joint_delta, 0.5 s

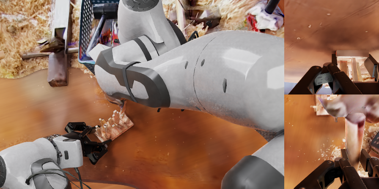R joints 20 5 0 -134 2 143 77, 495 -49 145, 6 4 -100, 85 52 7, 29. L joints -116 -58 123 -168 0 214 83, 376 68 16, 38 -59 -71, 84 55 -1, 53. Camera 66 -15 958, 42 -5 -91, -12 -99 0

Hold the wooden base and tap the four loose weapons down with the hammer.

R488509480486492512596472 L500500500500500500500460
